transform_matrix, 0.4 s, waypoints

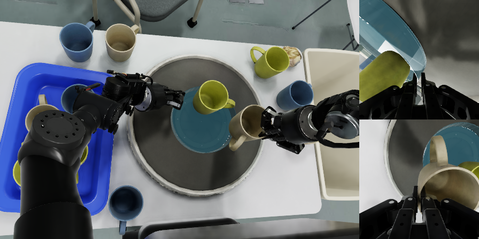R 269 -179 222, 2 5 -100, 72 69 5, 6. L 408 4 66, 28 -75 -60, 57 63 -53, 9. Camera 149 207 874, 21 -24 -95, 0 -97 24
right matrix: -0.693 0.721 0.020 0.269 0.721 0.691 0.051 -0.179 0.023 0.049 -0.999 0.222; gripper: 0.006
left matrix: -0.776 0.568 0.276 0.408 0.196 0.632 -0.749 0.004 -0.600 -0.527 -0.602 0.066; gripper: 0.009

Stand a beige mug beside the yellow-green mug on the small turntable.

right matrix: -0.692 0.721 0.036 0.278 0.722 0.690 0.043 -0.153 0.006 0.056 -0.998 0.237; gripper: 0.000
left matrix: -0.776 0.568 0.275 0.409 0.196 0.632 -0.750 0.003 -0.600 -0.528 -0.602 0.066; gripper: 0.004
